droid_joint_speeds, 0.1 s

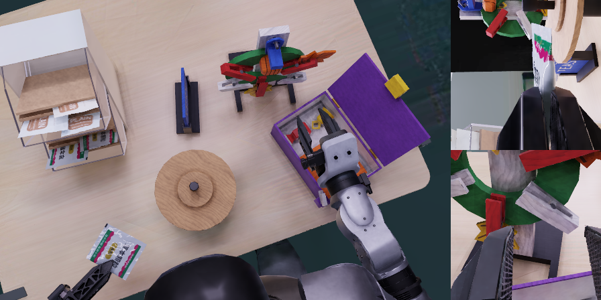R joints 29 -30 -13 -47 38 19 -7, 247 -226 157, 98 0 -20, 1 -100 2, 31. L joints 32 59 19 -10 71 -63 44, 137 146 137, 45 -89 -9, -6 7 -100, 2. Camera 93 -26 968, 19 -7 -98, -34 -94 0

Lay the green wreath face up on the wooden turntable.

[-0.24, 0.51, 0.54, 0.35, -0.75, -0.79, -0.14, 0.61, -0.24, 0.30, -0.13, 0.04, 0.69, -0.32, 0.89, 1.00]
